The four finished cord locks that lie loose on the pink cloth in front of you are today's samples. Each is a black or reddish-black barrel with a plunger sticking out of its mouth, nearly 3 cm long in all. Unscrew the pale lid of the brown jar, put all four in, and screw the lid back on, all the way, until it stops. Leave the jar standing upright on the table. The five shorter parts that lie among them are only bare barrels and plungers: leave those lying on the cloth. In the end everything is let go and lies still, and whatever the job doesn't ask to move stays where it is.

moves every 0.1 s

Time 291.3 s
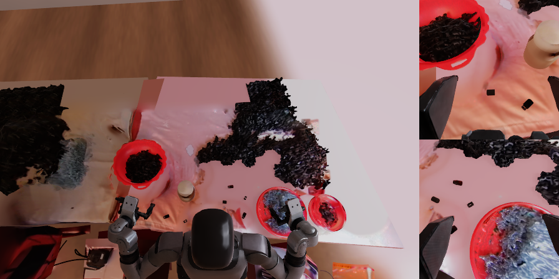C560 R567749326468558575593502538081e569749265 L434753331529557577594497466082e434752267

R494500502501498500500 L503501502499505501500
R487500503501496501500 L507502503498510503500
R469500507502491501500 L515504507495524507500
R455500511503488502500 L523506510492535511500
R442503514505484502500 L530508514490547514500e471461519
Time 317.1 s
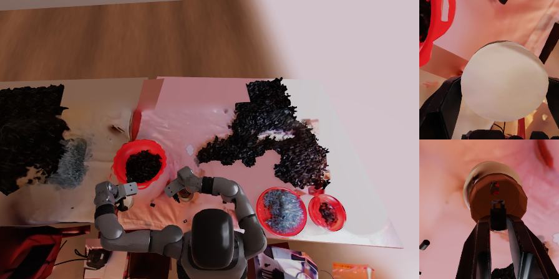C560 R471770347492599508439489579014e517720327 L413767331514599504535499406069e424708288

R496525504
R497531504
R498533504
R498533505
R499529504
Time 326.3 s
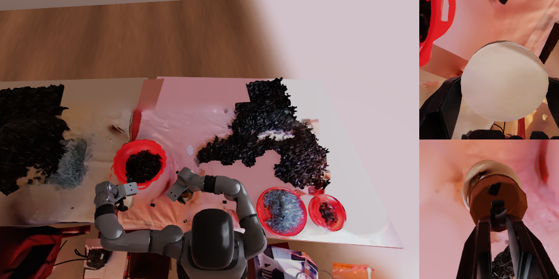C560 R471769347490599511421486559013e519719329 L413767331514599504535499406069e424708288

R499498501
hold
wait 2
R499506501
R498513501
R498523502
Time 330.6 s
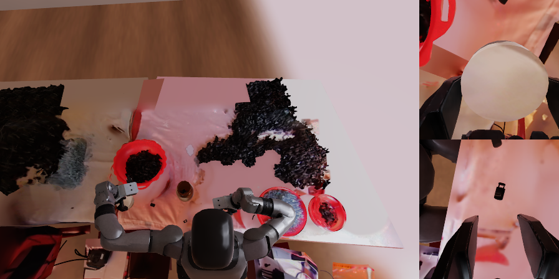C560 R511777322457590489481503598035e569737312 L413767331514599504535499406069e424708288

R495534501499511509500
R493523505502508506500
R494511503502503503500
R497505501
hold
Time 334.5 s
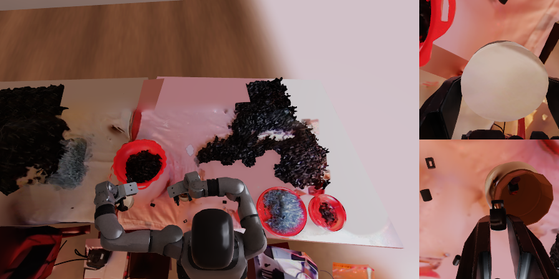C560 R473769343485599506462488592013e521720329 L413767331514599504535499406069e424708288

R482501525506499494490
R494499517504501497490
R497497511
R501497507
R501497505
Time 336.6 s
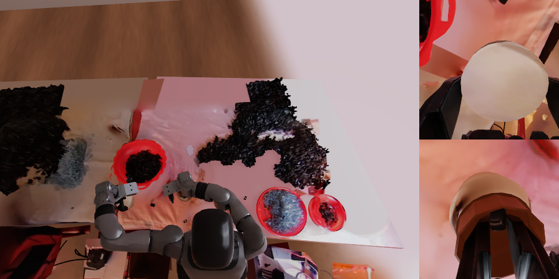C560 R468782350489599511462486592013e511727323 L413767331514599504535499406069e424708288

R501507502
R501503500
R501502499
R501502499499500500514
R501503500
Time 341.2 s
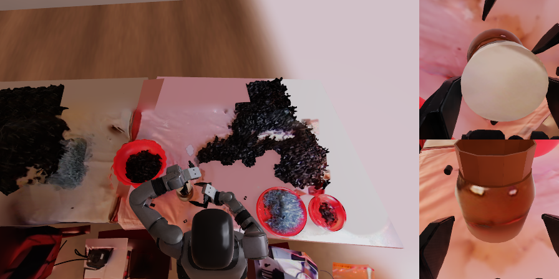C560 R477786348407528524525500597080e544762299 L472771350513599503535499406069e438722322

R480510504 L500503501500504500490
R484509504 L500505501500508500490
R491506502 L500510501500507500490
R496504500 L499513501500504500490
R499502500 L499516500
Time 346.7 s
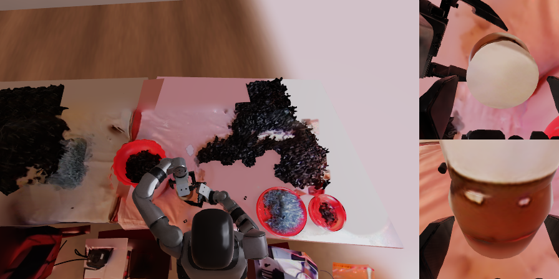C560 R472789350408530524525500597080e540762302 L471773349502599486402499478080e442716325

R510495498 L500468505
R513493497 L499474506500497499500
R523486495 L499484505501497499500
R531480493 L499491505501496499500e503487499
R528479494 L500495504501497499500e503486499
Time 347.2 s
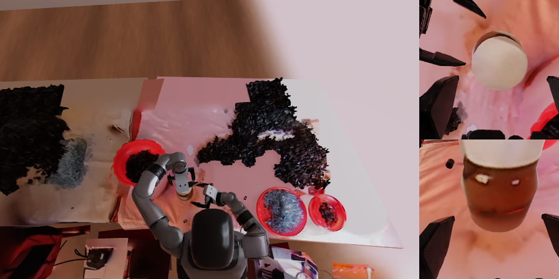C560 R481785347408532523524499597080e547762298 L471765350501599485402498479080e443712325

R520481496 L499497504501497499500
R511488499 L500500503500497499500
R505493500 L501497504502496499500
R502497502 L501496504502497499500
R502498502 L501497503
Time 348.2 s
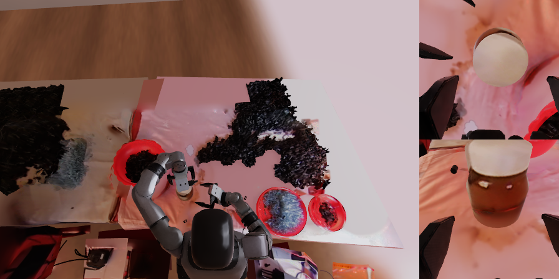C560 R485781346407529524525500597080e551762296 L471765350503599486403499476080e443710325

hold
hold
hold
hold
hold
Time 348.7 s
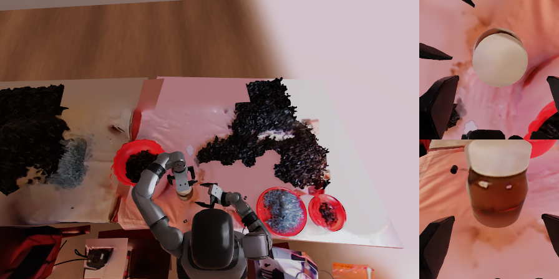C560 R485781346407529524525500597080e551762296 L471765350503599486403499476080e443710324

hold
hold
hold
hold
hold
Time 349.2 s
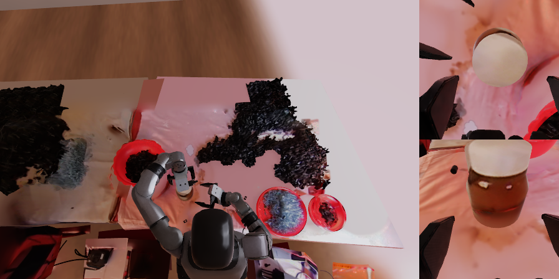C560 R485781346407529524525500597080e551762296 L470765350503599486403499476080e443710324

done
